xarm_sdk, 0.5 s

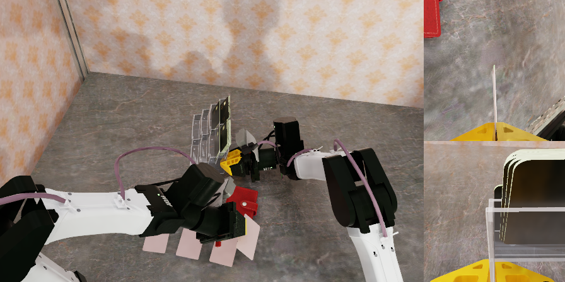R 437 72 44, -14 97 -20, 99 15 1, 2. L 217 7 106, 24 -69 -68, -5 -71 70, 1. Camera -193 -1 868, 64 11 -76, 17 -99 0
right.set_servo_cartesian([436.5, 72.5, 44.3, 176.1, -78.6, 102.4])
right.set_gripper_position(21)
left.set_servo_cartesian([216.9, 6.7, 105.8, 134.1, -11.6, 8.0])
left.set_gripper_position(7)

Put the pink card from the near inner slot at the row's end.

right.set_servo_cartesian([436.6, 72.4, 44.3, 176.1, -78.6, 102.4])
right.set_gripper_position(0)
left.set_servo_cartesian([215.2, -21.4, 46.9, 126.2, -11.9, 12.6])
left.set_gripper_position(1)
